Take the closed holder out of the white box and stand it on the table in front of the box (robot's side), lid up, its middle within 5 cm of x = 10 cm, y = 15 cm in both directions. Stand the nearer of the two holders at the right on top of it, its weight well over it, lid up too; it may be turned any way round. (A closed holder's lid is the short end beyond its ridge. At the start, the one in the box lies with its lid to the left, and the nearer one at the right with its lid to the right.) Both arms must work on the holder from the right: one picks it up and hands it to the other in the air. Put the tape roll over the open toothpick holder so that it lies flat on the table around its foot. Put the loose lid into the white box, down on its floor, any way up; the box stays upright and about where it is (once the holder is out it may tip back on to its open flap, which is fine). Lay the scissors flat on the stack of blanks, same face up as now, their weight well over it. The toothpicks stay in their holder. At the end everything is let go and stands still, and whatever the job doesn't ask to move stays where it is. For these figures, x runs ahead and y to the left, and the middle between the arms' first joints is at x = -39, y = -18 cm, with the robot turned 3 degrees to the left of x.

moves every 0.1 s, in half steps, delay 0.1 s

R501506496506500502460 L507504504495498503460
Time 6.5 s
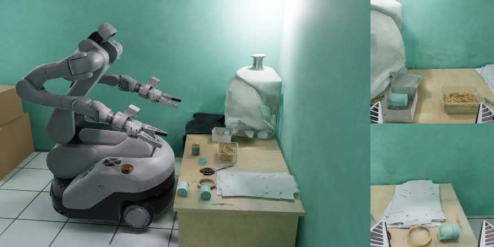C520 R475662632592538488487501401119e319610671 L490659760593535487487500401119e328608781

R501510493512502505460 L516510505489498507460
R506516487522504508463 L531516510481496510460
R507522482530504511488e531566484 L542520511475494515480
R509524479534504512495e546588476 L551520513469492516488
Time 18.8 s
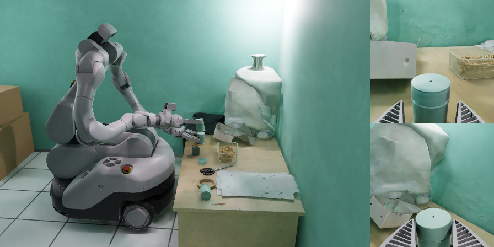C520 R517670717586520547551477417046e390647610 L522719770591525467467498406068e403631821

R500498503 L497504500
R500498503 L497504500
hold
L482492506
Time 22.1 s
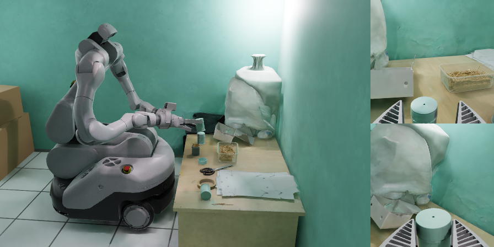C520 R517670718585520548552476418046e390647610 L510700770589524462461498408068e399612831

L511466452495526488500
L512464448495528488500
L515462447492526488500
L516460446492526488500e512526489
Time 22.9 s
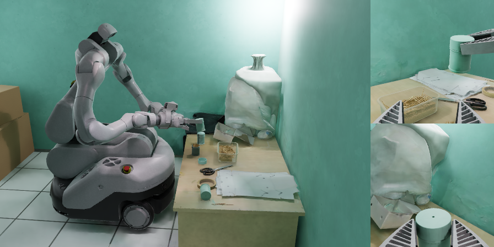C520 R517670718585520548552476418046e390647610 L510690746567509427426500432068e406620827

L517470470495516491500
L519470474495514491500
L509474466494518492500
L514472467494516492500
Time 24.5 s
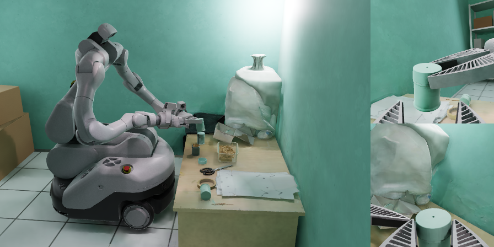C520 R517670718585520548552476418046e390647610 L513680727539496408408507461068e421630818

L504496501
L503498500
hold
hold
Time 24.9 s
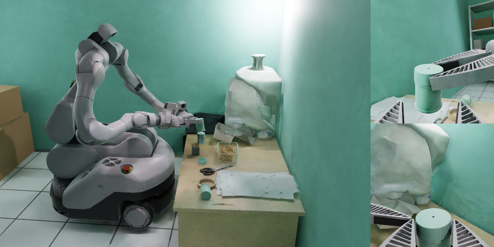C520 R517670718585520548552476418046e390647610 L513680727539496408408507461068e421631818

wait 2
L511496483500500497500
L524496465498500496500
L527496455
L525498451
L519500458
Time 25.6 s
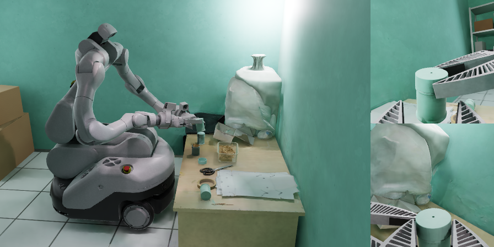C520 R517670718585520548552476418046e390647610 L518679721540494408409508460068e424633815

L514498465
L509500476
L503502484
L500504490502500501464
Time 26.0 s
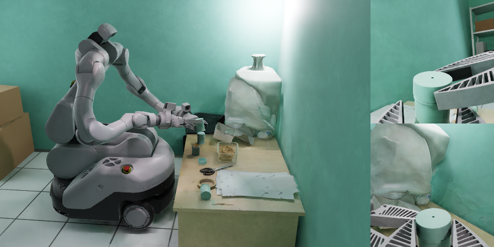C520 R517670718585520548552476418046e390647610 L520678716540493408409508460068e426635813

L499506494502500501464
L501506498502500501482
L502506501502500501485
L502506501502500501485
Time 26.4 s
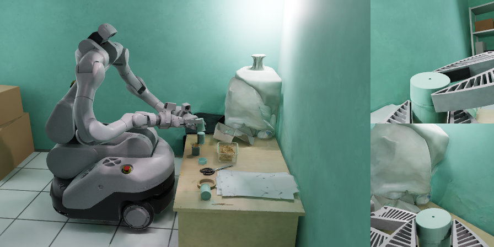C520 R517670717586520548551476418046e390647610 L520678714539493408409508460048e426635813

L502506501502500501485
R499500502500500500524 L502506501
R499500502500500500524 L502506501
R499500502500500500517
hold
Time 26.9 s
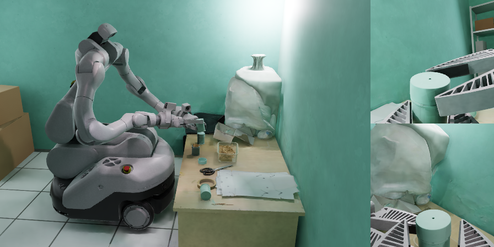C520 R517670718586520548552476418067e390647610 L520679715539494408409508460048e426635813

hold
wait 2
R492498494
R483496489
R468494476
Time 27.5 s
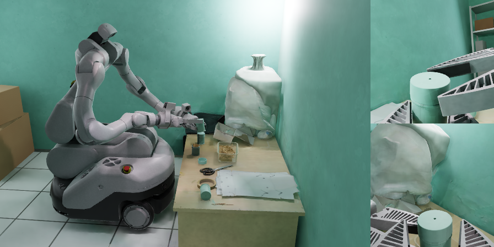C520 R515670717585520548552476418067e389647609 L520679714539494408409508460048e426635813

R459490469
R464502462501502506500 L501502508500496500490
R474514456498504512500 L500506518502492501490
R492530452498508519520 L498512537503488505490
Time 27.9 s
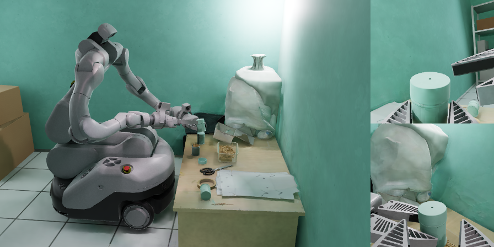C520 R509669712585522547552478417067e385642603 L521679716541494409409508458048e425634813

R505546450497510523520e498494493 L498516550504484508490
R515550450495510525511 L497524560505480509490
R514554452497510526500 L496524564504478511490
R519548451497512526500 L495526566504478511490
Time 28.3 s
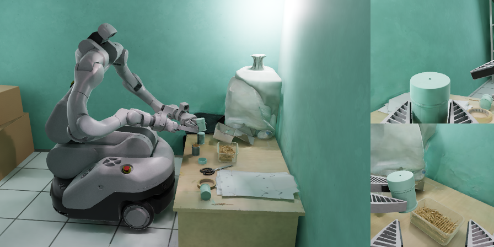C520 R510678702583537541549484414086e385640601 L522682726553499415415506447048e419631818

R522546448495512525500 L495528566504480511490e455480523
R523544449495510522500 L495528566504480511490e455480520
R523546449496510520500 L492532561505478512490
R523548449496510520500 L492532561505480512490
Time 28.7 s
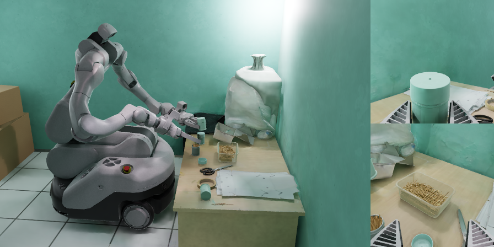C520 R513688692578553534545491411086e390641602 L524686740566505425425503434048e411626823

R522550451496510520500 L492532561505482509490
R525548451498508519500 L496530564505480509490
R525546451498508519500 L498528563502478510490
R522544454498508519500e525514520 L497528557502480510490
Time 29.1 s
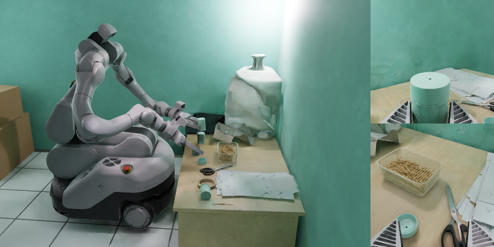C520 R516699683571565528541495409086e395642603 L524691753576512436435501424048e406622826

R520534462499508514500e521516522 L495524547504484508490
R510532475500506513500 L497518539502488507490
R510516485499504507500 L495512522501494506490
R510510485501504506500 L498508519500494503490e486500501
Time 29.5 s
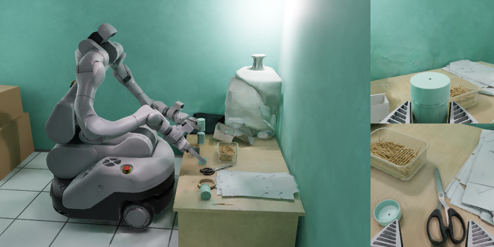C520 R518706677565572525538498407086e399644606 L523695762581517444443501418048e404619828

R510512485501504506500 L501508521500492503490e484500500
R510512482501504506500 L495514516499494504490
R509510486501502506500 L495510512500496503490
R507506488 L500506513500496503490
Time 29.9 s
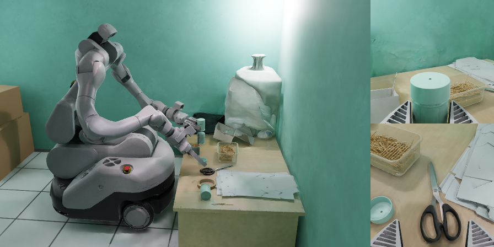C520 R520710674563575523536499407086e401645607 L524697766583519447446500416048e402619828

R508504491500502503500 L500506513
R505506491 L500504510500496503490
R506506492500504503500 L500504510
R506506492499502504500 L498504509499496502490
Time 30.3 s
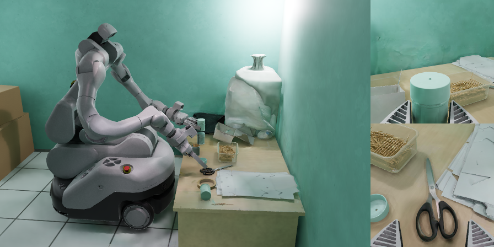C520 R520711672561576522535499406086e403645607 L524698768584520449448500414048e401618828

R505502494 L498504509
R504500495 L499502507
hold
hold
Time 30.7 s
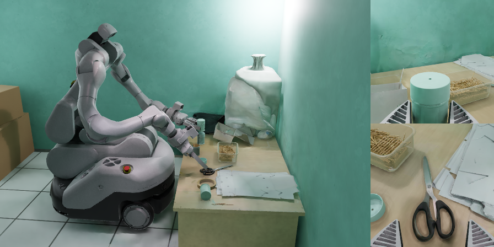C520 R521712671560577522535499406086e404645608 L523698769584521450449500414048e401618828

hold
hold
hold
hold
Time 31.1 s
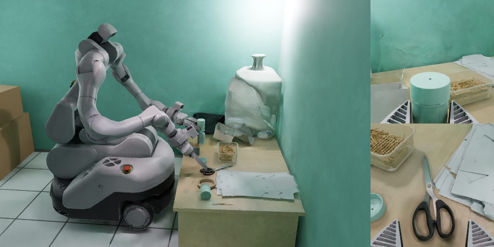C520 R521712671560577522535499406086e404645608 L524698769585521451450500414048e401618828

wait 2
R515512504 L501502498
R528524507 L503504497502500501490
R535528511 L503510497
R535530511 L501518496
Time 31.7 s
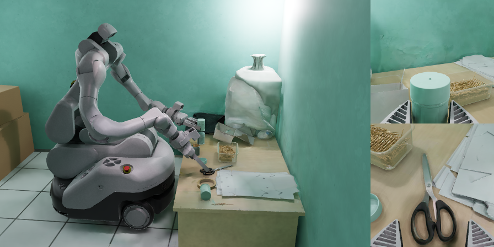C520 R523715672559577522535500406086e406646609 L524698769585520451450500413048e401618828

R528526510 L500524497
R521520509 L500520497
R515512507 L500512497
R509508505 L500508497
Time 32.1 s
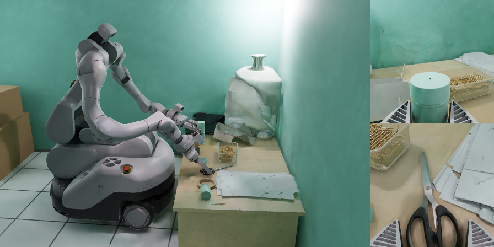C520 R528721674560577522535500406086e409647613 L524702769585521451450499413048e401621827

R506504502501498498471 L498504496501500498523
R503502503501498498471 L498500496501500498523
R503500497500500500487 L500500497501500498517
R501500498498500499488 L498502496
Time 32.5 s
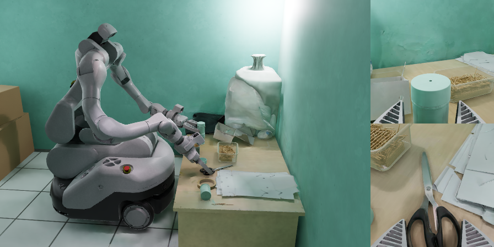C520 R529722674560577523535501406070e409647613 L524703769585521452451500413068e401622826

R501500498498500499488 L498502496
hold
hold
R500488500 L484492507
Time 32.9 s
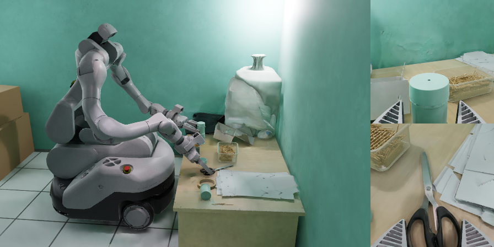C520 R529722674560577523535500406070e409647613 L524703769585521452450500413069e401622827

R500478500 L466482519
R500466500 L452468528
R500456500 L446456528
R501462498 L456460516
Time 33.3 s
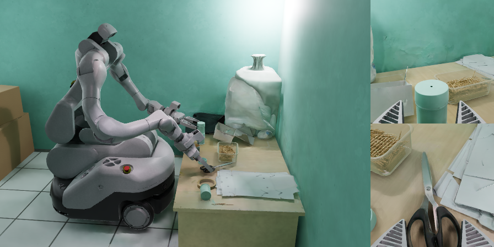C520 R529717674560577522535500406070e410647613 L518696773585520452451501413069e398616829

R501476498 L471474504
R501482498e504504508 L483480502
R501484498e504504508 L487484503e485478506
R496492502 L490486502e481484505
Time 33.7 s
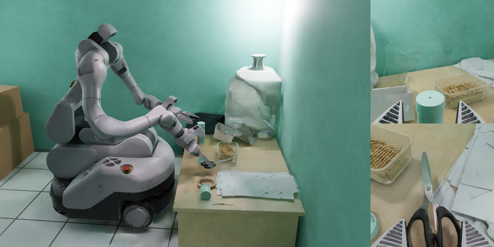C520 R530712674560577522535500406070e411646612 L514690775585520451450501413069e398607833

R497494500 L489498501
R497494500 L488500498
R499494502 L493498499
R499494502 L495498503
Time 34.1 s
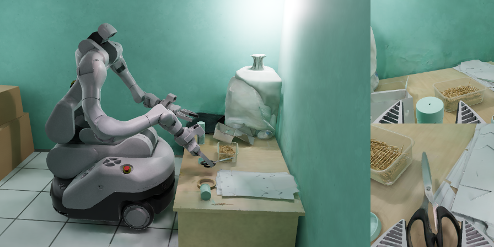C520 R529711674560577522535499406070e411647613 L513686775585520451450501413069e395604833

R499494502 L496498505e486494501
R500492500 L497496503e482496500
R500494500 L494502501
L494506498
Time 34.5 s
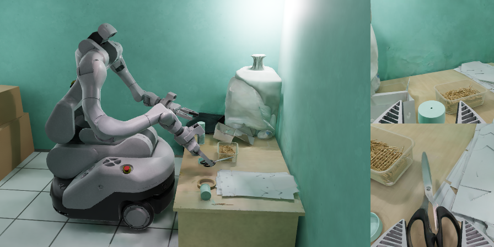C520 R529710674560577522535500406070e411647613 L513684776585520452451501413069e394603834

L494508498
L496506499
L496506499
L498504499
